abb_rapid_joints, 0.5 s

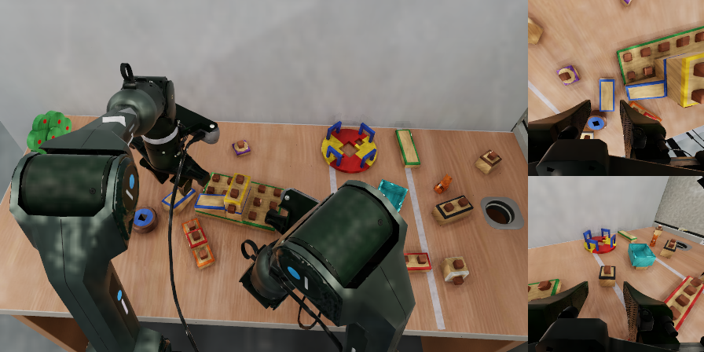R joints 48 100 -19 87 -58 -17, 276 -119 42, 76 -42 -49, -47 -88 1, 53. L joints 0 102 -68 0 62 29, 325 162 67, -1 0 -100, -48 -88 0, 46. Camera -112 -31 712, 58 3 -81, 6 -100 0
T_ROB_R: MoveAbsJ [48.2,100.4,-18.6,87.2,-58.2,-17.5], vmax, fine, tool0;
T_ROB_R: g_MoveTo 53.0;
T_ROB_L: MoveAbsJ [0.0,102.0,-67.8,0.3,61.5,29.5], vmax, fine, tool0;
T_ROB_L: g_MoveTo 46.0;

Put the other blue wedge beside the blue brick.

T_ROB_R: g_MoveTo 53.9;
T_ROB_L: MoveAbsJ [0.2,104.1,-63.6,0.3,55.1,29.1], vmax, fine, tool0;
T_ROB_L: g_MoveTo 45.3;
